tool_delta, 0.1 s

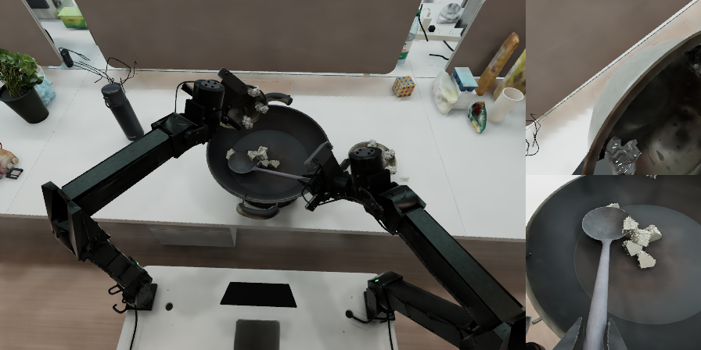R 90 637 417, -68 50 53, 63 4 77, 15. L -128 557 624, 4 38 92, 76 59 -28, 4. Camera 855, -1 83 56, 100 2 0

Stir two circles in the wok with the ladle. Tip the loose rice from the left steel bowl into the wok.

R506527517492507503485 L504504502498502499496
